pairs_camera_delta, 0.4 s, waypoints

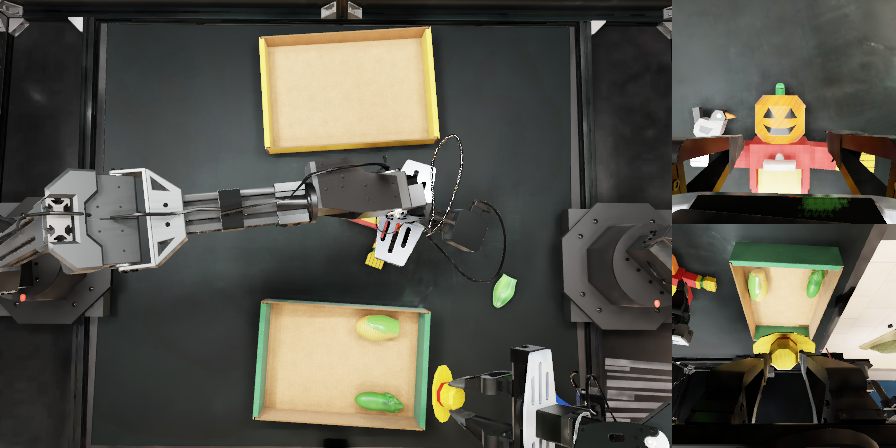R 150 215 614, -62 3 78, -2 100 -6, 28. L 108 -4 798, 22 15 96, -32 95 -8, 61. Camera 847, 0 -7 -100

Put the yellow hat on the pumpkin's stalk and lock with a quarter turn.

R: position x=+16 y=+14 z=+3 rotation rx=+20.6 ry=-0.5 rz=-1.4 grip=-11 | L: position x=+2 y=-1 z=-11 rotation rx=+0.0 ry=+1.0 rz=-0.2 grip=+1
